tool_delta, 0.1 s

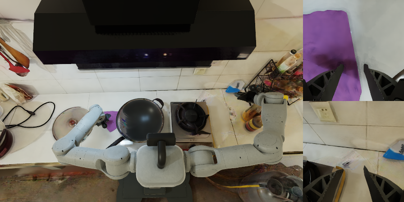R 591 966 598, -30 71 64, 95 17 26, 42. L -369 1256 490, -7 99 11, -84 0 -54, 41. Camera 1276, 1 87 48, 100 -1 0

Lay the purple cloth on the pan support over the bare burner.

R500500500500500500501 L500503504500500500501
